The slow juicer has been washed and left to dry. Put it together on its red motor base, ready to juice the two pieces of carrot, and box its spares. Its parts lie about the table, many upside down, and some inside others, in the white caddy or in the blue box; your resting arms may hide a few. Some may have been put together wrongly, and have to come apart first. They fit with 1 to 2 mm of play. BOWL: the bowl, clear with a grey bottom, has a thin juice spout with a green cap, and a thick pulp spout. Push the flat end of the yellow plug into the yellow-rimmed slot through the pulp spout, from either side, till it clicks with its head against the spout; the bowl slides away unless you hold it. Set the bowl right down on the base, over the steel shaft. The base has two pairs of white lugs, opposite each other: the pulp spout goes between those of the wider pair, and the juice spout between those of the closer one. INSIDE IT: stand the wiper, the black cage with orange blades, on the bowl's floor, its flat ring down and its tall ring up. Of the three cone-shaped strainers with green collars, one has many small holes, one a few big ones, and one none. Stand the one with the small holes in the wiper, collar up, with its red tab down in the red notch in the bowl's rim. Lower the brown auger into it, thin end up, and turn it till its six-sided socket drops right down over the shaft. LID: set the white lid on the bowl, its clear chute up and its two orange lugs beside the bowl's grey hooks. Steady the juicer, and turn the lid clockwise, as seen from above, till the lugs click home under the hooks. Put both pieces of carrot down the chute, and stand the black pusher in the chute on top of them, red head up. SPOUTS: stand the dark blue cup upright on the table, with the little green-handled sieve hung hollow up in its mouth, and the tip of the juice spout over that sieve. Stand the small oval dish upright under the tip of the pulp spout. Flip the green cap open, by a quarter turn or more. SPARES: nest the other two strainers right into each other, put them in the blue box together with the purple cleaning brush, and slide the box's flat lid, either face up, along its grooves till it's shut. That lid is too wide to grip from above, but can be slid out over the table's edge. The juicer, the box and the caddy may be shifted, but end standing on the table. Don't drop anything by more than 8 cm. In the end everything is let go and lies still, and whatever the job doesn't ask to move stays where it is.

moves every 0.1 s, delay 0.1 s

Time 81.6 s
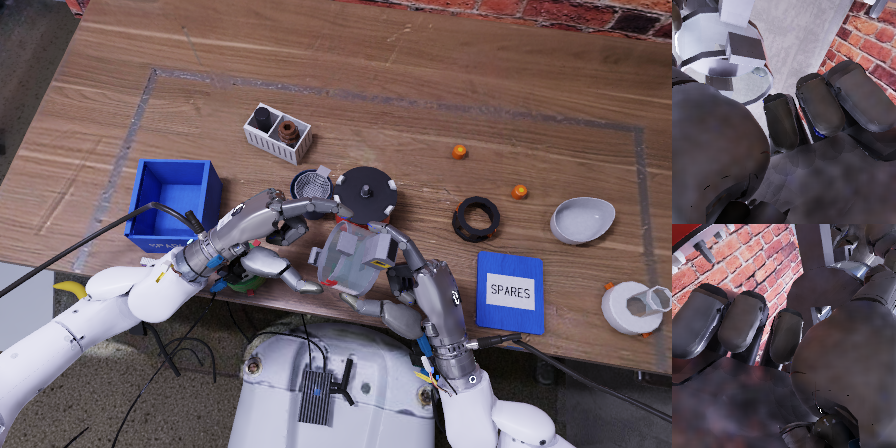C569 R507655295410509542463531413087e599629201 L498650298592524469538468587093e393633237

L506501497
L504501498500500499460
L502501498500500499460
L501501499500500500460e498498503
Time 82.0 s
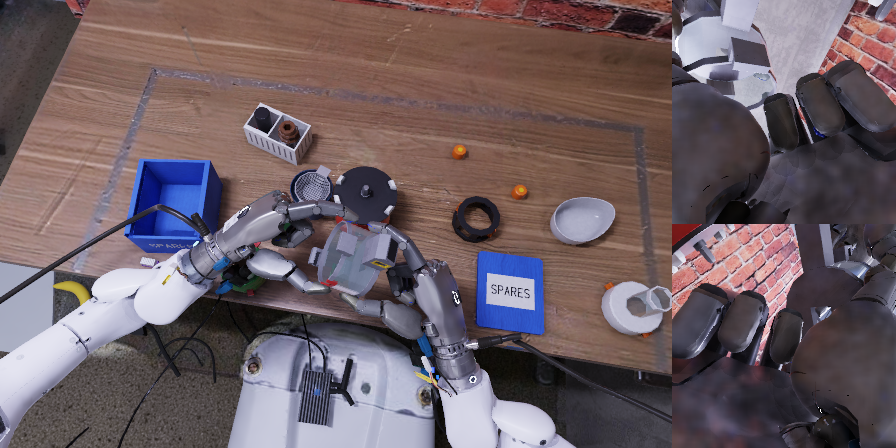C569 R507655295410509542463532413087e599629201 L499650297592524469538468587086e393634237

L501500499500500500460e497497503
L501500499500500500460
hold
hold
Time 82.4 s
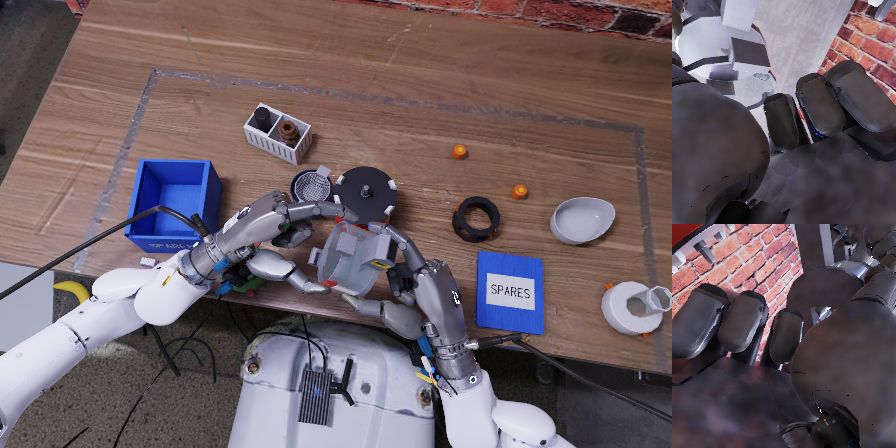C569 R507655295410509542463532413087e599629201 L499650297592524469537467587086e393633237

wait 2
R500499501500500500514
R500499501500500500511
R500499500500500500510
R500502500
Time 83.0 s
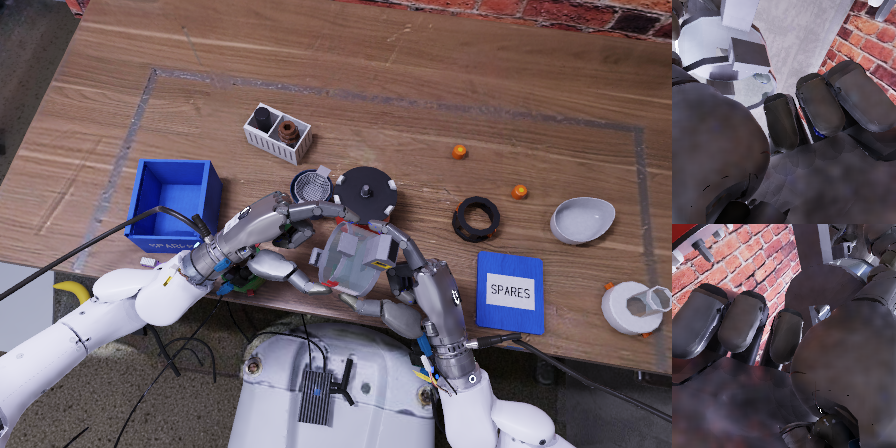C569 R507654295410508542463531413091e599629201 L500651297592524469537468587086e393633237

R501503500
R501503500
R501502500
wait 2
R510500495
R520499491
R525498488
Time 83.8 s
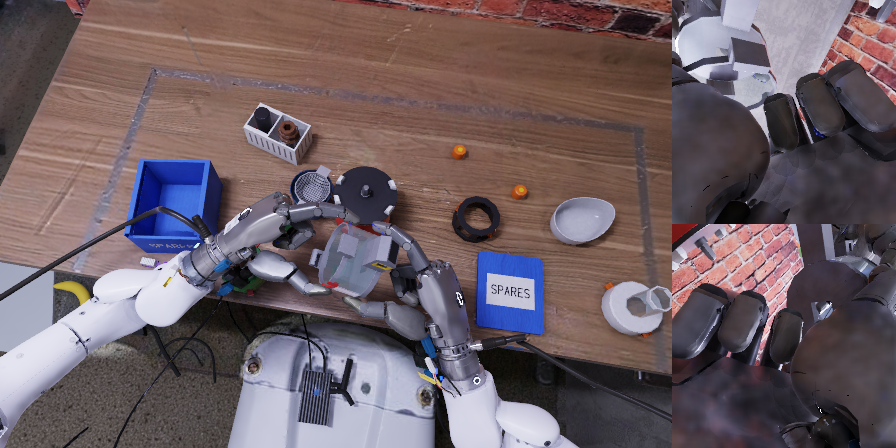C569 R510654294410509542463532413092e600628200 L500651297592524469537468587086e393633237

R525497487e507492480
R517499491502497497500 L498499504502499504490
R510501495504494493500 L496498506503497507490
R515502497506492489500 L489494515505495511490
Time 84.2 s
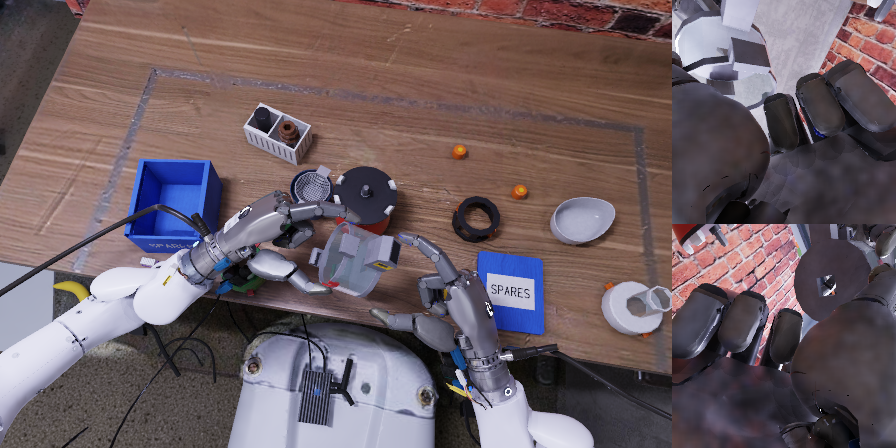C569 R518653290409511539466535412092e604624195 L499650297592527470538467587086e391631237

R522501497508490487500e507491500 L484492519507495514490
R527503498509490486500e505492499 L480489526507495515490
R530503498509492486500 L479488528506495516490
R520503499505495491500 L485492518504497510490
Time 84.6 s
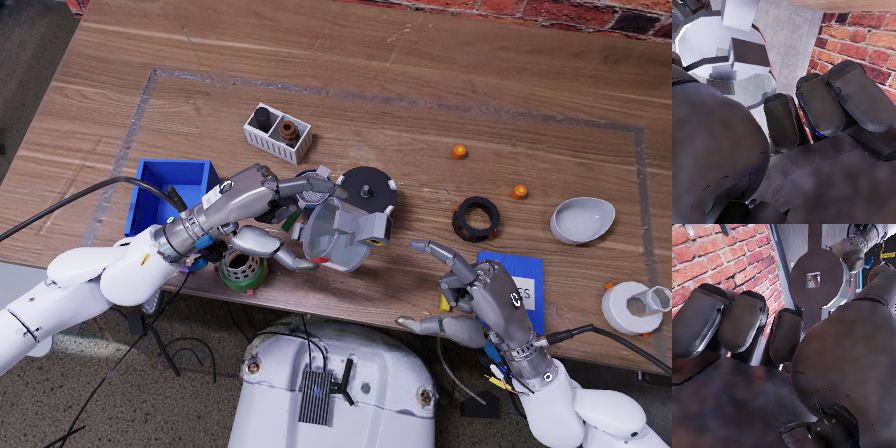C569 R526655287407524528487549414092e606620196 L494647306586546480538468587086e381622237

R518502500505495492500 L485492517504497510490
R519504495506492489500e500499501 L483493523504495513490
R519502499505495491500e498502497 L485490521504496510490
R519502500506496491492 L485490520504496511490
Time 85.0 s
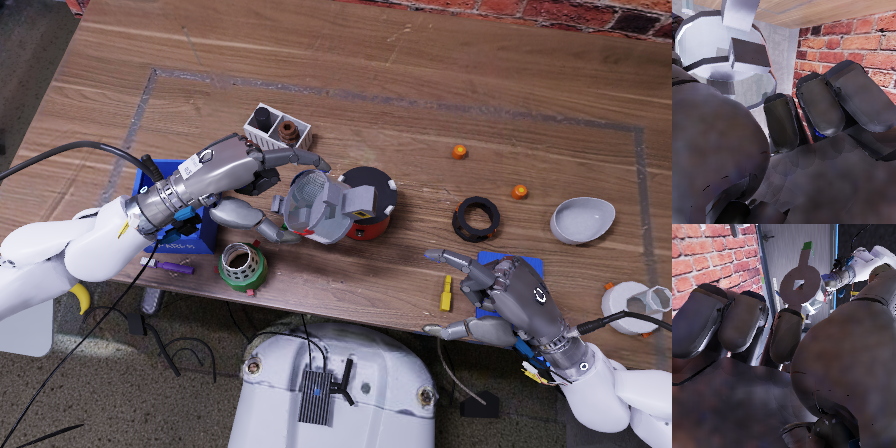C569 R533656286409535521502556417092e608618198 L487644314579560487538469587086e375612238

R519506495507494487492 L482491525504495514490
R517502499505496491500 L485490521504496510490
R517502499506495490493e500500501 L486491520503496511490
R517508495508493486493e500499501 L484492523503495514490e494483497
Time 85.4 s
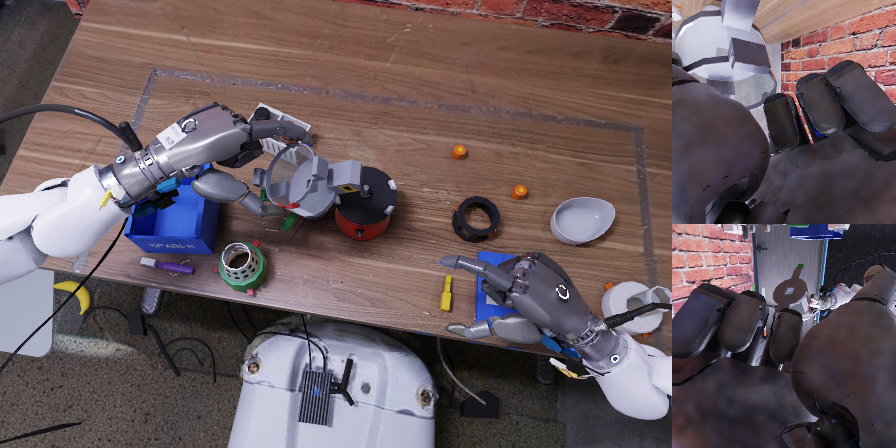C569 R540658284414547518517561423084e610615200 L482641322569572494538471588086e371603239

R522506499509495485491 L486489521504495513490e495488495
R520505498509494485493 L491491513503495510490
R516507497510494484491 L496498504501497505490
R514507497510494484494 Le502511493
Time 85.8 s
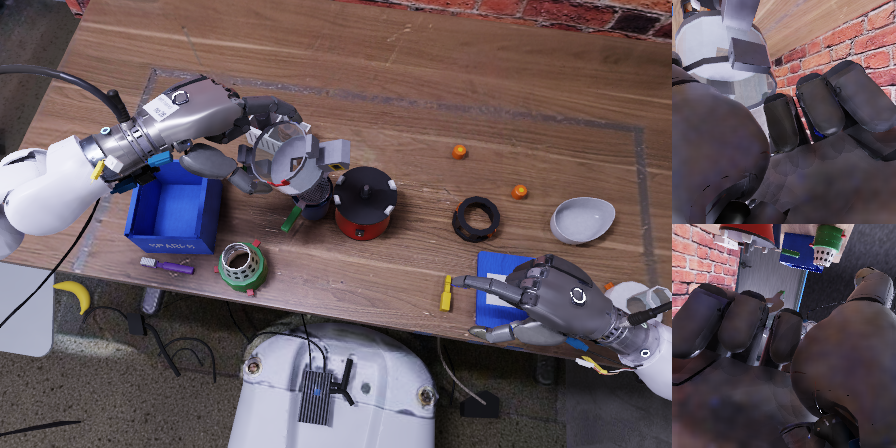C569 R548663282425563517538564433070e611612200 L477637329557582501537474589086e369598238

R511508495509494484492e504492493 L499502500e504520492
R510509495510495484494
R508511495510495484492
R506512494509495484494 L499501502e504515495
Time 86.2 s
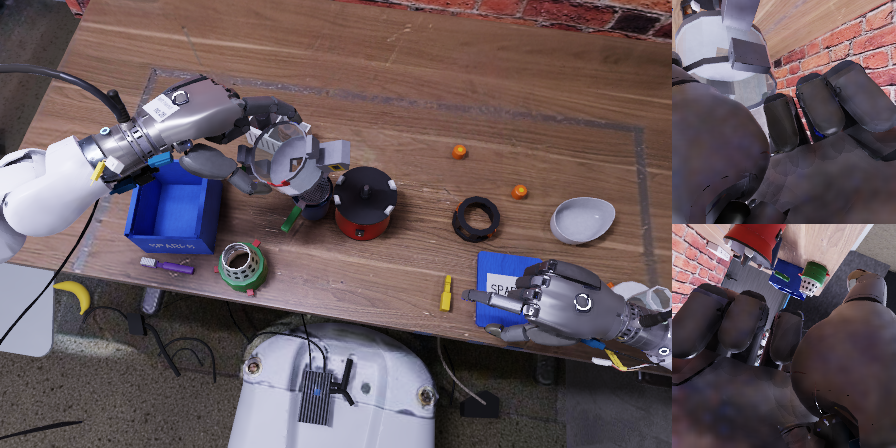C569 R553667281440577522558561446058e613608198 L477638329556583501537474589086e370601236

R503513494509496483491e501494484 L499500502e506519494
R501513494510496483494e499498481 L500498501
R498512495510496485492
R497513495510497485493
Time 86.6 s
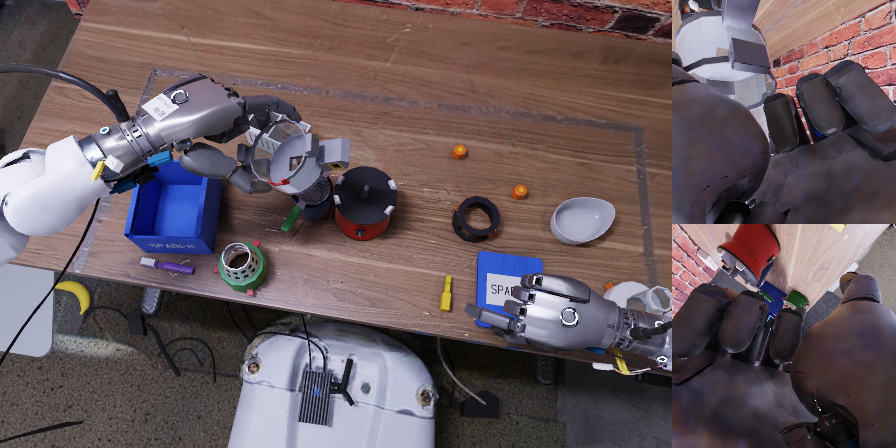C569 R555672280459586531575551458044e614604192 L477638329557582501536474589086e371605235

R496514494510497484491 Le505514495
R494515493510497484494e494506477 Le505515495
R491515494511497484492e491514475
R489512497511498486494
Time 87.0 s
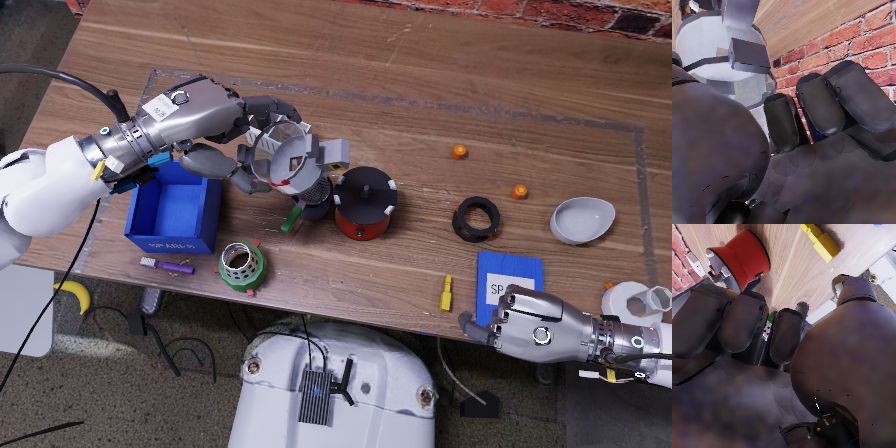C569 R555679279479588543587537468031e614603185 L477638329557582501536474589086e371608234

R487512498511498485500
R486515497511498485500
R483514497512498486500
R483514498511498487500e492510485
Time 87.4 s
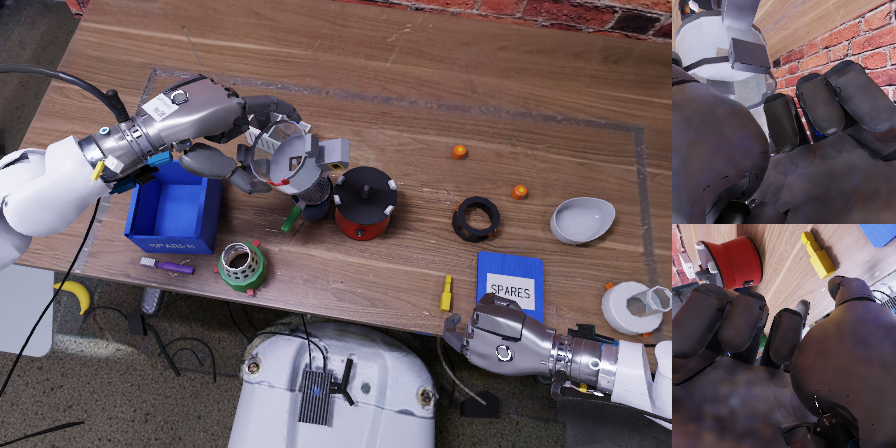C569 R552685280498581558595520475026e611605178 L477638329556583501536474589086e372608234

R486509497506499493500e494508491
R488507498505499495500 Le502506498
R492508501506499493500 Le502506498
R490508498505499494500
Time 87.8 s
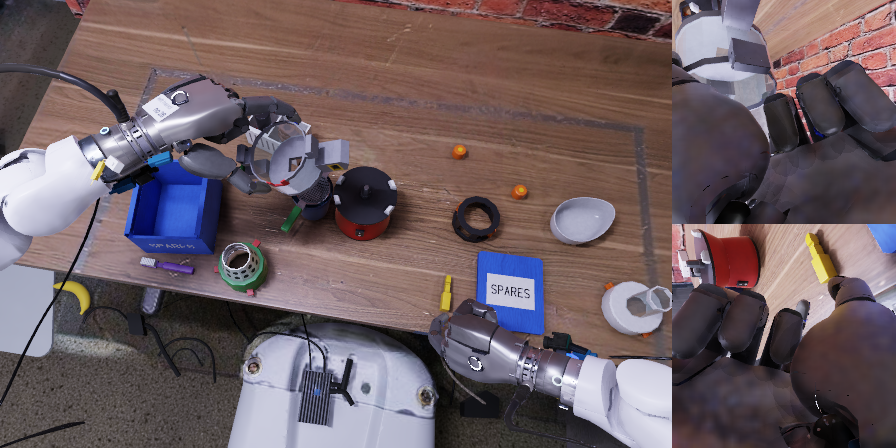C569 R548688281508574567597510478026e609608174 L477638329556583501537474589086e372609233

R491507498504499495500
R493505498502500497500
R494505500503500497500
R496505502504500495500
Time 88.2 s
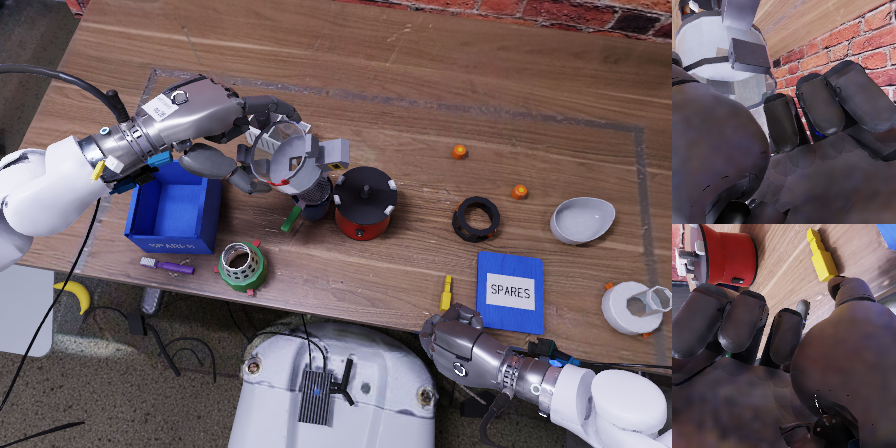C569 R546691282513569571598504479026e609609174 L477638329556583501536474589086e372610233

R495506502504499495500
R495504501503499497500
R496502499
R497501498
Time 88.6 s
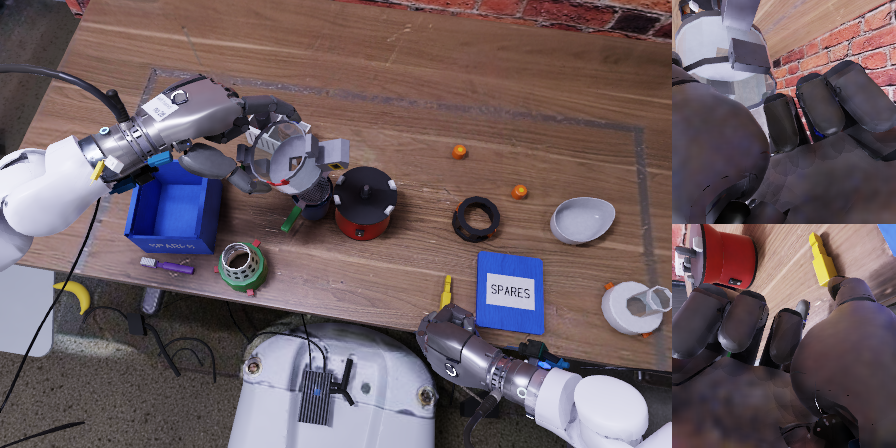C569 R546692283516564575598500479026e608610174 L477638329556583501536474589086e372610233

R498500499
R499501499
R499501499
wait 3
R502508506
R503514511
R503511509
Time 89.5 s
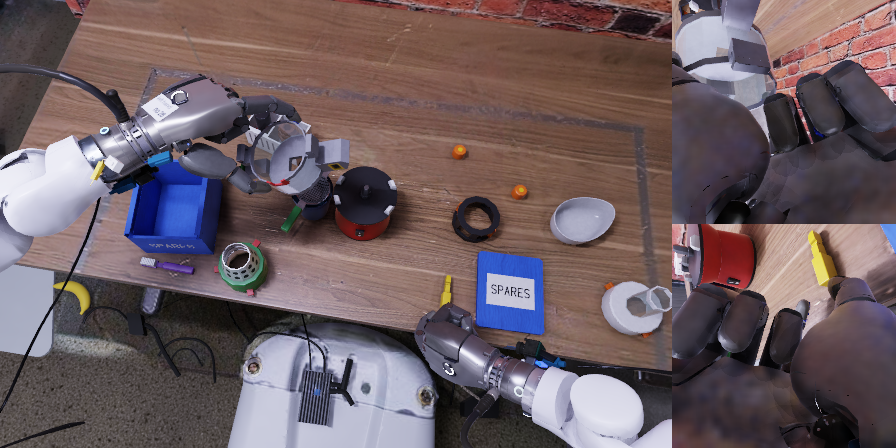C569 R546694284516564575598499479026e608611175 L477638329556583501536474589086e372610233

R502508509
R502508510
R502508510
R501506508
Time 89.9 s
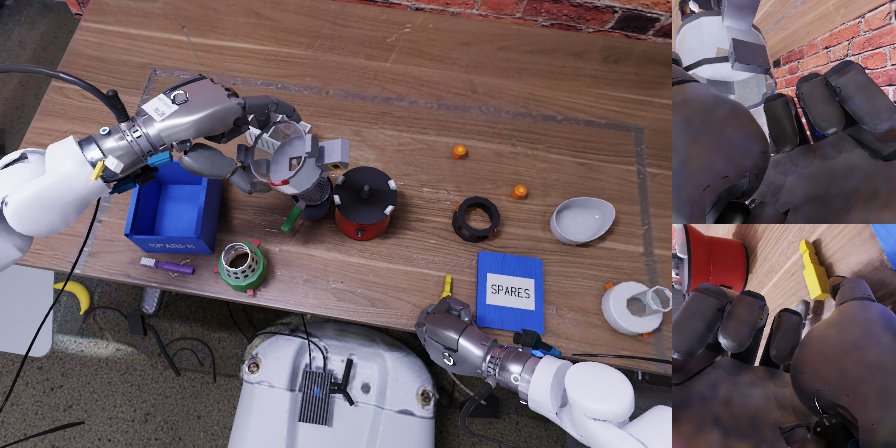C569 R547698287516564575598499479026e607615178 L477638329556583501536474589086e372610233

R501505506
R501503503
R501503503
R501504505
